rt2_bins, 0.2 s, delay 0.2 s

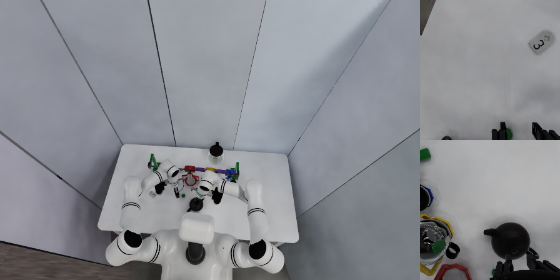R 312 29 114, 5 17 -98, -96 28 0, 26. L 372 160 59, 0 1 -100, 93 37 0, 39. Camera -103 -35 1409, 54 1 -84, 6 -100 3

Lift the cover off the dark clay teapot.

0 128 128 123 128 127 128 141 128 128 128 128 128 128 79
